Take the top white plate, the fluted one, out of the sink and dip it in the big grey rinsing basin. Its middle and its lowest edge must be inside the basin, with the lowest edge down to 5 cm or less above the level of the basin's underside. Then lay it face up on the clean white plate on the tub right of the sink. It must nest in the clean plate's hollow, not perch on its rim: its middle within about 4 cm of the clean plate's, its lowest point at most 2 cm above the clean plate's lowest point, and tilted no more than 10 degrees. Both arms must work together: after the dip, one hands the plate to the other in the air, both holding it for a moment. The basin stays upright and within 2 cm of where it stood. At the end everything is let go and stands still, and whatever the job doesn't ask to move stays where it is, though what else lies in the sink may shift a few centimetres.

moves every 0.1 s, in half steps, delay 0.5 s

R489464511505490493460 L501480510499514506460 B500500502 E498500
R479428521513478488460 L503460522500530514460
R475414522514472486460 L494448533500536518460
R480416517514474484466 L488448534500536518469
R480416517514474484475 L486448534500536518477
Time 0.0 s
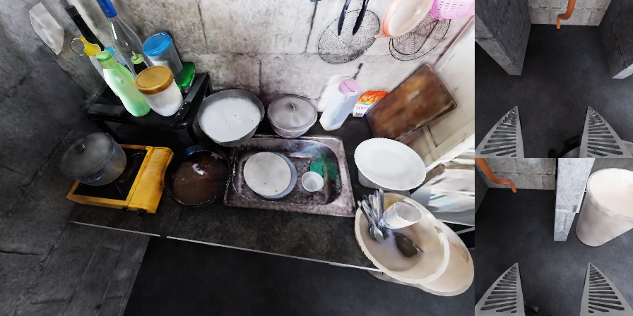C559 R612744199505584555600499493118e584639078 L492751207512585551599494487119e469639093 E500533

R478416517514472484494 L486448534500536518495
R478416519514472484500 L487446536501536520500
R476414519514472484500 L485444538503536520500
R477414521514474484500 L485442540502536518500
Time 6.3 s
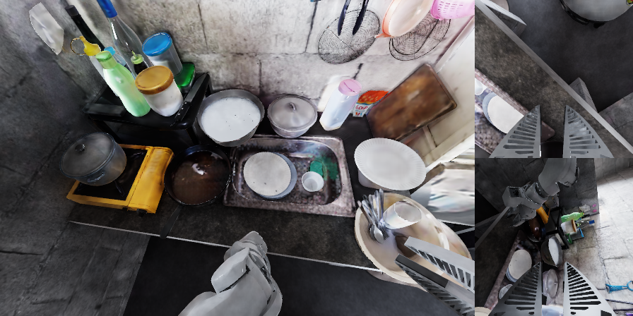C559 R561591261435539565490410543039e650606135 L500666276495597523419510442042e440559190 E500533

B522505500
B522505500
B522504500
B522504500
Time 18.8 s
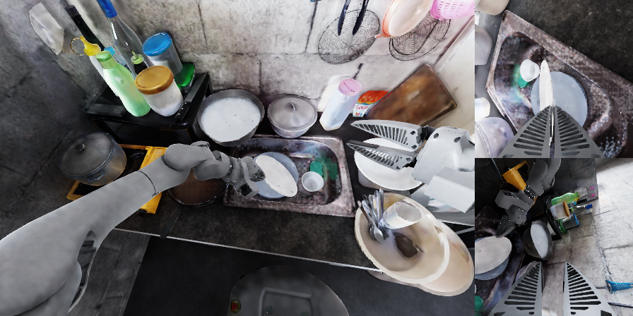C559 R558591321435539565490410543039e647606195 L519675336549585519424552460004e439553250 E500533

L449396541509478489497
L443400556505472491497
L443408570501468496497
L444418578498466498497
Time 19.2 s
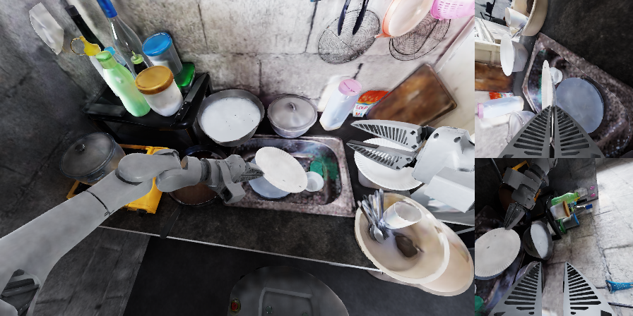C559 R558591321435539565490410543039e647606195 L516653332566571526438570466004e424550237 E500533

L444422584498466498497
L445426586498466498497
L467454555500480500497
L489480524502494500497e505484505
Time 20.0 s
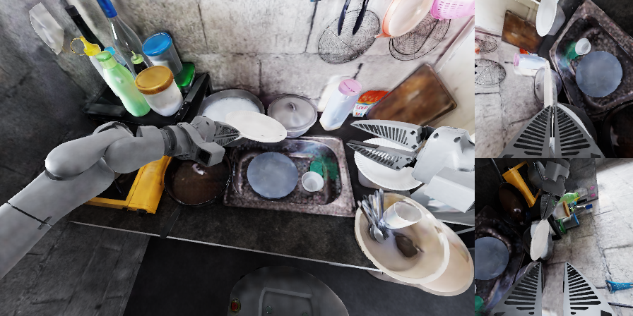C559 R558591321435539565490410543039e647606195 L496620354558565550460575448004e416544225 E500533

hold
hold
hold
hold
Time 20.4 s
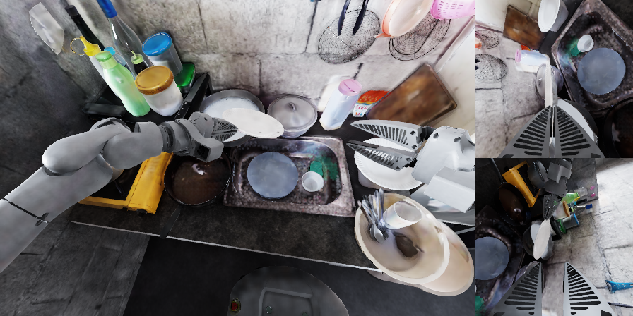C559 R558591321435539565490410543039e647606195 L495619356557565551461576447004e417542225 E500533

hold
hold
hold
L500506512500486498497
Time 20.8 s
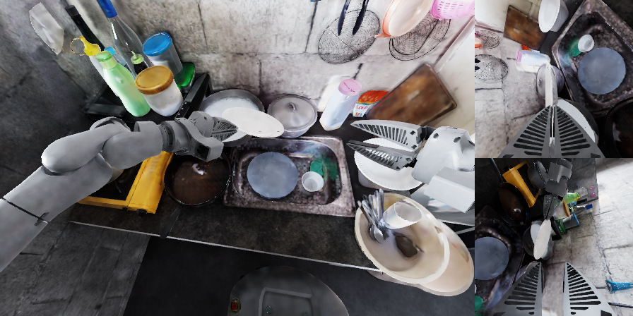C559 R558591321435539565490410543039e647606195 L495619356557565551461576448004e417542225 E500533

L497512523497474494497
L495510521497476494497
L492514519499474492497
L491518523499470490497
L490520515497478494497
L492520515497478496497
L495522521497472492497
L496522515495478495497e515488522
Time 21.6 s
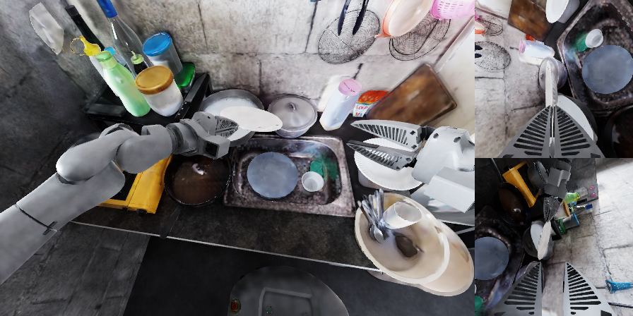C559 R558591321435539565490410543039e647606195 L494619359552563558471577443004e417543224 E500533

L494524515496480497497e517486524
L494502529499478496497
L491514525497478494497
L493520511497486496497
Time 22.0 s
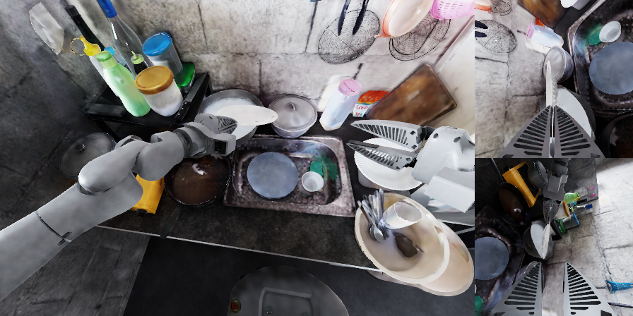C559 R558591321435539565490410543039e647606195 L492621364545560566486578439004e417543225 E500533

L491522511496490499497
L490524515494488499497
L486526520496486497497
L490524515496490499497
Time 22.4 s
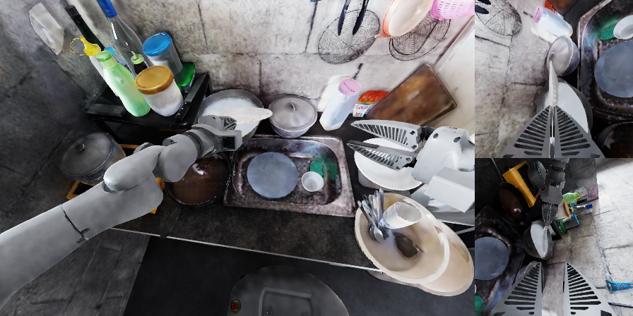C559 R558591321435539565490410543039e647606195 L490625368537560571500577436004e420542230 E500533

L488528514494492499498e519494520
L486526516494494499497
L489516522496496499498
L496514517497496496498
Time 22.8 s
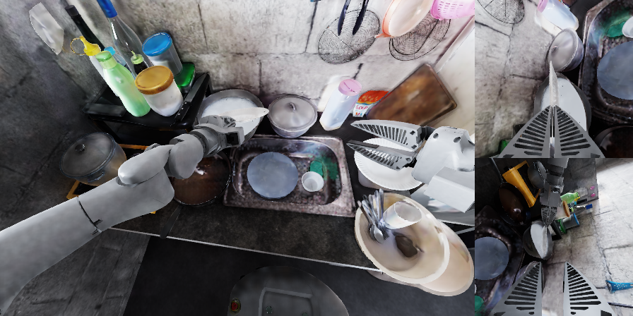C559 R558591321435539565490410543039e647606195 L488628370532560573508575434004e423542233 E500533

L495524511496498497498
L494528513494500499498
L492528515494498499497
L493524511
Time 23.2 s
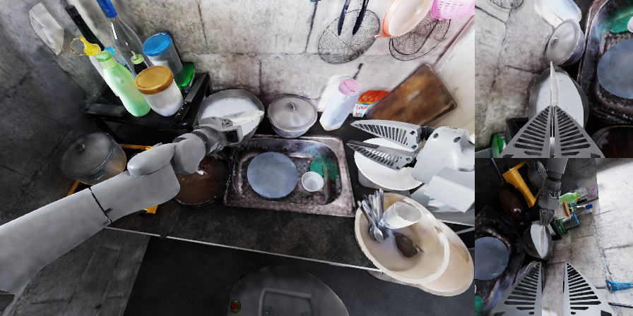C559 R558591321435539565490410543039e647606195 L485633374529563572512573432004e426541237 E500533

L493526511494500499498
L494528513494500499498
L494528515
L497526508496502499498
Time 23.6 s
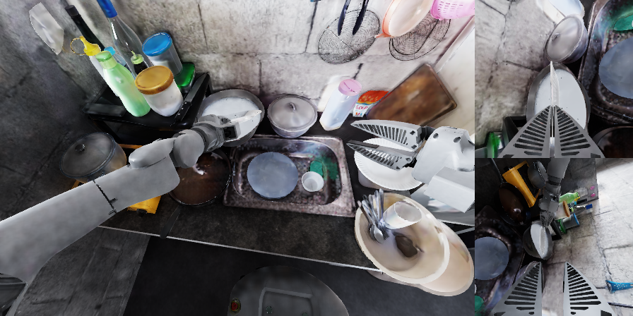C559 R558591321435539565490410543039e647606195 L483636377529564571515571431004e428542240 E500533

L495526509
L493526511496500499498
L493532511
L497526508496500499498
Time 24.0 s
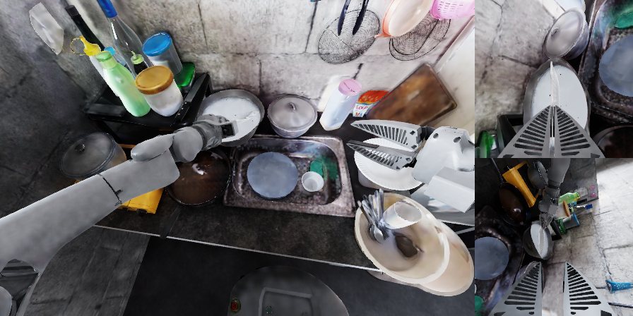C559 R558591321435539565490410543039e647606195 L481640380529565570516569429004e430543242 E500533

L497526508
L496528513496500499498
L494532513
L497528508496502499498
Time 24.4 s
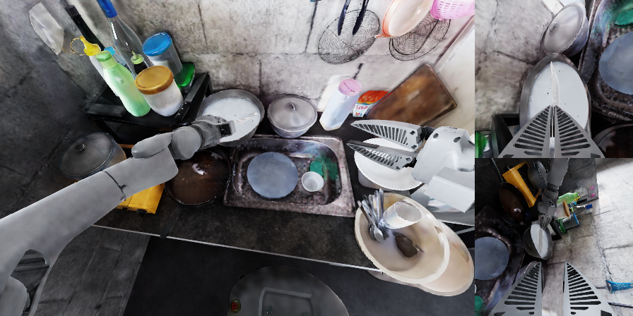C559 R558591321435539565490410543039e647606195 L479644382530566569516567428003e432545245 E500533

L502518502
L504510498
L519470473502500500498
L532434451504500501498
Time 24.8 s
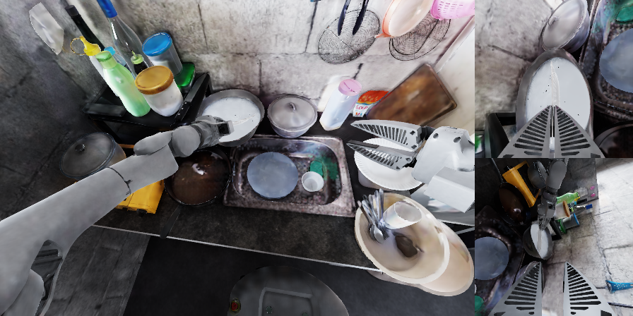C559 R558591321435539565490410543039e647606195 L477649385530567568517566427003e435547247 E500533

L531406447506498503498
L530402450505496505498
L532406449505498505498
L535408447505502505498
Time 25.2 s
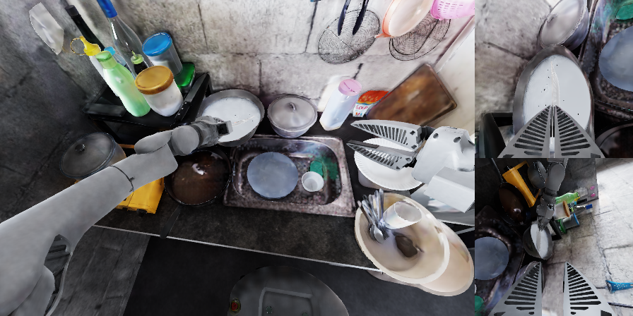C559 R558591321435539565490410543039e647606195 L478650385531568566516565426003e435548247 E500533

L536414449506512503498
L535414457510522503498
L526428470514530500498
L523442479516534500498
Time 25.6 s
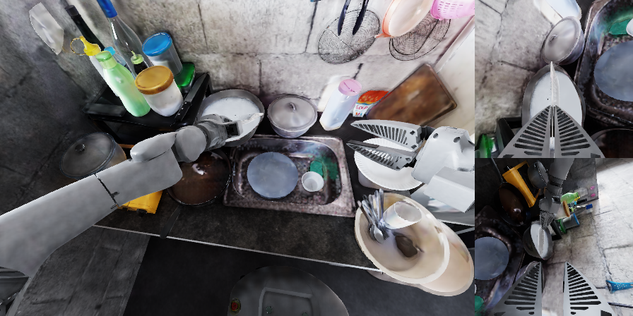C559 R558591321435539565490410543039e647606196 L486634374529567568515567428003e428540239 E500533

L516458484516534498498
L513462488516534498498
L509468489516532498498
L507474489514532498498
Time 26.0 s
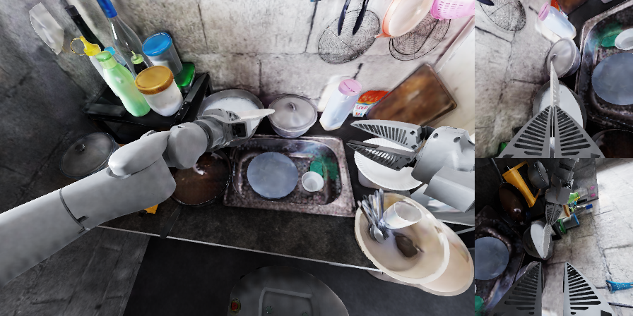C559 R558591321435539565490410543039e647606196 L495618365536564568505572430003e422536231 E500533

L507480489514534498498e508492511
L509478491514534498498e517486524
L514456498518536500498
L516464496516536500497
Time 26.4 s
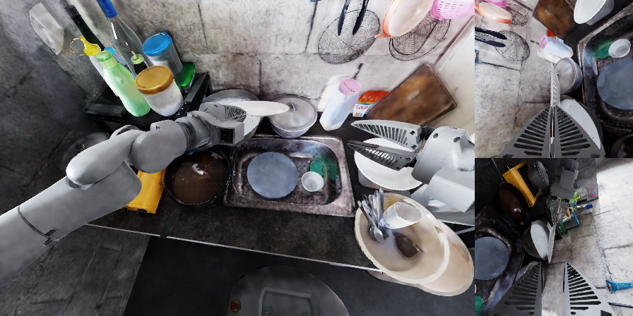C559 R558591321435539565490410543039e647606196 L501608361553556564489579440003e417539224 E500533

L513484488512536500498
L515486488514536500498
L509500493508520501498
L507514495500506502498
